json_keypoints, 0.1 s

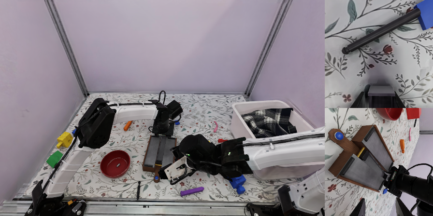R 166 -32 132, 58 51 -64, 47 42 77, 42. L 366 14 16, 34 -5 -94, -14 -99 0, 37. Camera -172 9 649, 77 2 -64, 2 -100 -1
{"right": {"points": [96.6, -92.8, 208.5, 151.2, -44.8, 108.1, 180.9, -18.3, 156.3]}, "left": {"points": [325.4, 19.2, 128.7, 362.4, -14.9, 16.0, 370.2, 42.0, 16.0]}}

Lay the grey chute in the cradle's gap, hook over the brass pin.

{"right": {"points": [96.6, -92.7, 208.7, 151.0, -44.9, 107.9, 181.1, -18.2, 156.6]}, "left": {"points": [328.7, 18.5, 131.8, 363.3, -14.7, 18.3, 371.0, 40.6, 18.2]}}
